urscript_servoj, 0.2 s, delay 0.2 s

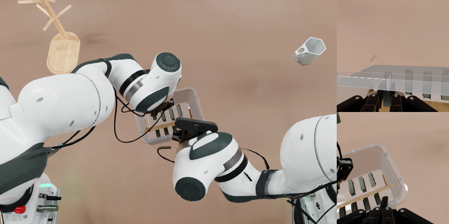R joints 110 13 -27 -134 -50 131 132, 185 -54 139, 64 -11 -76, -17 -99 0, 0. L joints 87 -28 -146 -122 -16 135 -60, 282 86 56, -3 16 -99, 21 -96 -17, 16. Camera -93 20 1037, 36 1 -93, -1 -100 -1
servoj([1.9166, 0.2215, -0.4684, -2.3380, -0.8673, 2.2923, 2.3077]) # right
rq_move(255) # right
servoj([1.5214, -0.4871, -2.5510, -2.1367, -0.2872, 2.3581, -1.0542]) # left
rq_move(209) # left

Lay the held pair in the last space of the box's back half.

servoj([1.9139, 0.2629, -0.4674, -2.3172, -0.8714, 2.3045, 2.3236]) # right
servoj([1.5277, -0.5562, -2.5635, -2.1225, -0.3579, 2.4004, -1.0142]) # left
rq_move(255) # left
